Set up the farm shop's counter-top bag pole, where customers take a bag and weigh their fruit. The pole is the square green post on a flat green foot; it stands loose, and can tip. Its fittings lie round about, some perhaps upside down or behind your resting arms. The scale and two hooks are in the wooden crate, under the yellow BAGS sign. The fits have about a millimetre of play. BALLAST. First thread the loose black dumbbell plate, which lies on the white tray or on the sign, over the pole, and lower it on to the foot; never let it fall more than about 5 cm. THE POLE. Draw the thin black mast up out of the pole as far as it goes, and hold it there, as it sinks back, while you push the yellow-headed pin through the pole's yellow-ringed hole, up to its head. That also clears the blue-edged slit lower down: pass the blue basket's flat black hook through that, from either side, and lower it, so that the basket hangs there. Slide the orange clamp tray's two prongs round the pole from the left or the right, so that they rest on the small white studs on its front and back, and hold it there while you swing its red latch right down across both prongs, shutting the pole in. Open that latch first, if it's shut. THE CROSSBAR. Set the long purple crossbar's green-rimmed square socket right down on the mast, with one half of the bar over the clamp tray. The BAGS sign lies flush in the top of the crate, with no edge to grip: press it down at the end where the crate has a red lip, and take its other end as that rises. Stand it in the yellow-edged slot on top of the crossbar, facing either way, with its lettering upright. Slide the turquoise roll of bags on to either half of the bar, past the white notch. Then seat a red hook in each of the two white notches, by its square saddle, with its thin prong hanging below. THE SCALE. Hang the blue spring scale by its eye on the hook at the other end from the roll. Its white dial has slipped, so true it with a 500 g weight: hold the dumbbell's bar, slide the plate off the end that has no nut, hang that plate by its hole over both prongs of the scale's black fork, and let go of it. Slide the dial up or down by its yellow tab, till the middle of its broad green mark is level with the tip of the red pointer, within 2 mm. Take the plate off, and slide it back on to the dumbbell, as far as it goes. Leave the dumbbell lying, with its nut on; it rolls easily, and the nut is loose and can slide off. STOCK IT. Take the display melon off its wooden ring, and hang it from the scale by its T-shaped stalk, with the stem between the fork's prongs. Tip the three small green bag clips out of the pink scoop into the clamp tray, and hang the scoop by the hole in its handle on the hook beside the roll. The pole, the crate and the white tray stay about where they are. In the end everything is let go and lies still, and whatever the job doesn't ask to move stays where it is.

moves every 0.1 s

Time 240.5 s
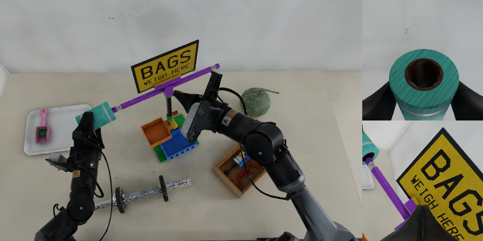C564 R498643338425526561533435568000 L441667333498500600498400500053

L495509493498504502490
L495506494
L494503496
L492500497
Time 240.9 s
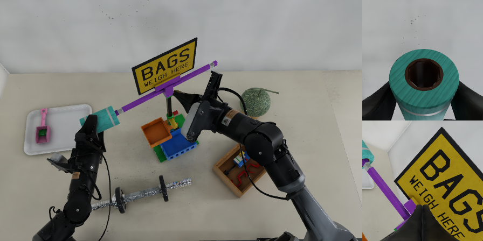C564 R498643338425526561533435568000 L443670332504502600500400502053

L490499497501497500490
L490499497501497500490
L489499497501497500490
L490499497501497500490
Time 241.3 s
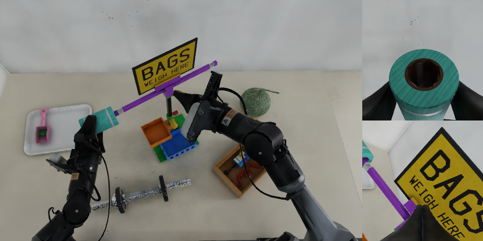C564 R498643338425526561533435568000 L442670331503502600500400502053

L493499498
L495499499
L496498500
L497499500
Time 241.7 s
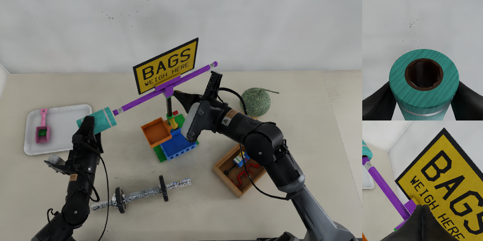C564 R498643338425526561533435568000 L441670331502501600500400501053

hold
hold
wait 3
L500498499502499500490
L501496497504498500490
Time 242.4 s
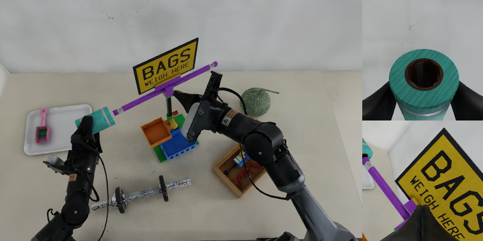C564 R498643338425526561533435568000 L440669331500501600500400501053

L501496498503498500490
L502497499
L503499500
L504499500
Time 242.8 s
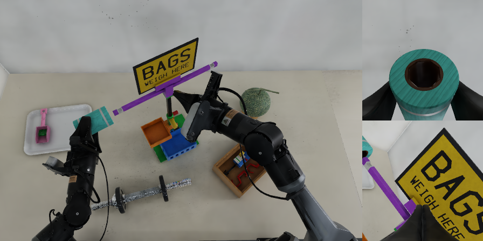C564 R498643338425526561533435568000 L439668330498499600500400499053

L504499500
L504499500
L503500501
L502500501
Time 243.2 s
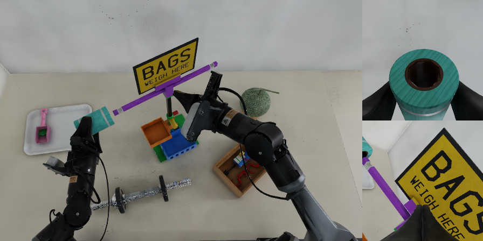C564 R498643338425526561533435568000 L440668330499498600500400498053

hold
hold
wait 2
L502500501
L504500501
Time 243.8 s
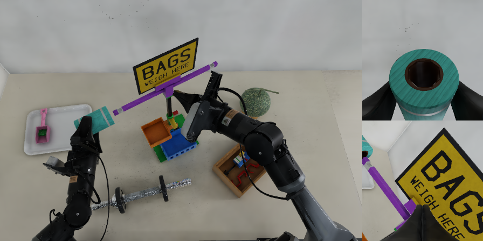C564 R498643338425526561533435568000 L440668330499498600500400498053

L505500502
L505498502
L503498502
L502497501
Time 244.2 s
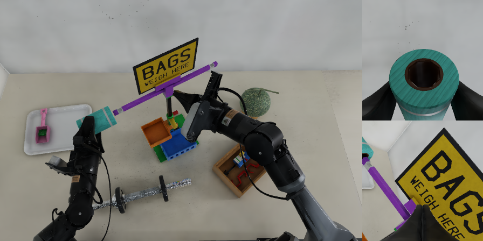C564 R498643338425526561533435568000 L442668330500498600500400498053

L504497502
L506497504
L505498504
L505498504
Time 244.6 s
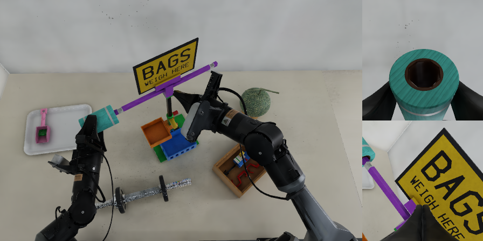C564 R498643338425526561533435568000 L443668331499498600500400498053

L507498504
L506497504
L503497502
L501497501
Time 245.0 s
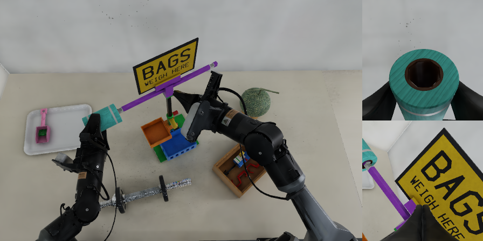C564 R498643338425526561533435568000 L445669333499499600501400499053

L501497501
L500497501
L500497501
L500497500
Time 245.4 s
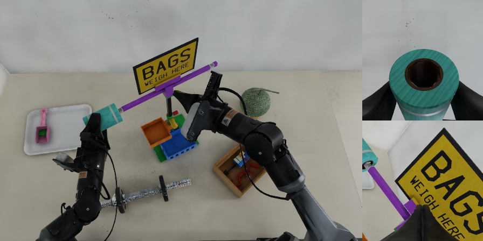C564 R498643338425526561533435568000 L445669333499499600500400499053

hold
hold
hold
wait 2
L511501506
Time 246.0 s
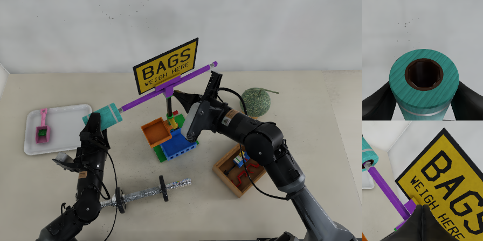C564 R498643338425526561533435568000 L445668333499498600500400498053

L521500512
L527498515
L530500516
L530500516
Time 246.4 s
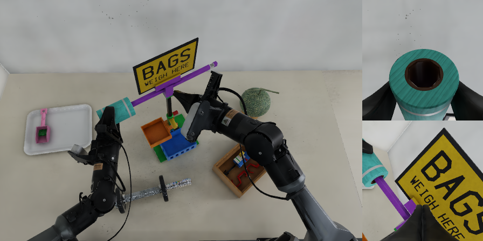C564 R498643338425526561533435568000 L455669339499499600501400499053

L527497515
L519497510
L516498508
L514498508501500498490
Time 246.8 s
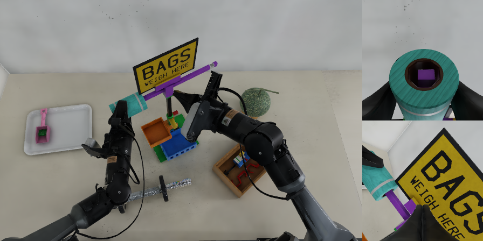C564 R498643338425526561533435568000 L462669343499499600501400499053

L513498508
L512498506
L508498504
L507498503
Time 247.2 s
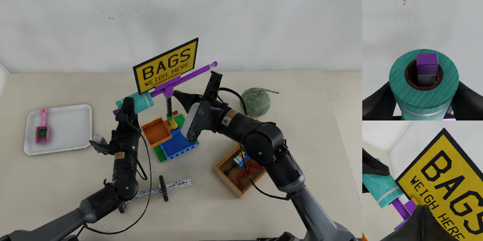C564 R498643338425526561533435568000 L466669345499499600501400499053

L506499503
L505499503
L505500503
L506500503
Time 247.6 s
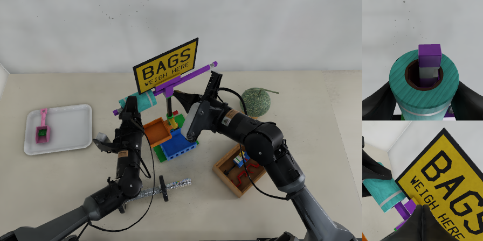C564 R498643338425526561533435568000 L468669346499499600501400499053

L505499502
L503499501
hold
hold
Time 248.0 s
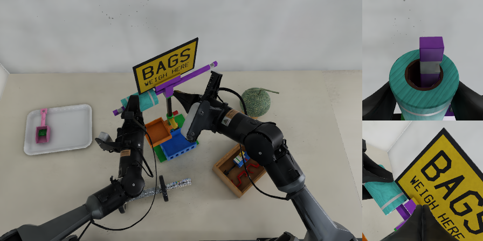C564 R498643338425526561533435568000 L469669347499499600500400499053

hold
hold
hold
hold
hold
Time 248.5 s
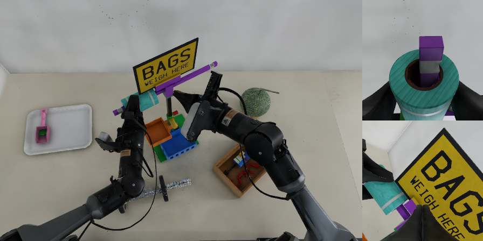C564 R498643338425526561533435568000 L469669347499499600500400499053

hold
R504513507494503500500 L499500500500500500519
R508526514487507501500 L499500500500500500519
R509529515486507501500 L499500500500500500515
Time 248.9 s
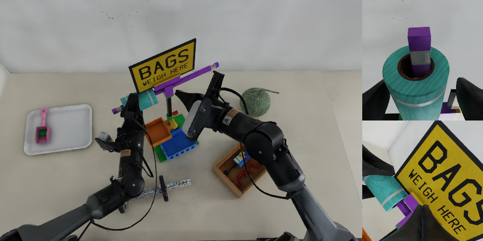C564 R499645340427528562536439570000 L469668347499498600500400498070

R510537518483509501500 L499501486
R511542519481510501500 L498503473
R508535515485508501500 L497504474
R510537515484509500500 L494505472
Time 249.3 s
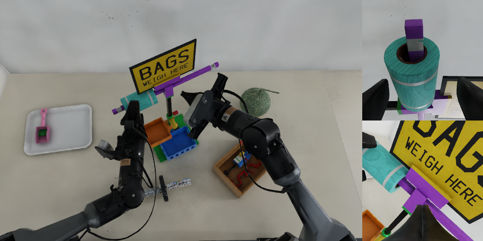C564 R502655344433538564544452576000 L470667340500496600499400496071

R513539515483510501500 L495507467
R511533513486509501500 L495508474497499501500
R513536512485510501500 L500507483499501508500
R514539513483511501500 L507506490502504515500
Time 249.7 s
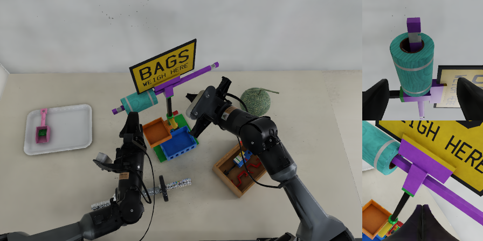C564 R506664348439547564553464577000 L470668332501496600502400496071

R512532510486509501500 L507506494502505514500
R514536510485511501531 L509504497503505516500
R517539510484513502531 L512503499504506519500
R514532508487510501521 L510504500503506516500
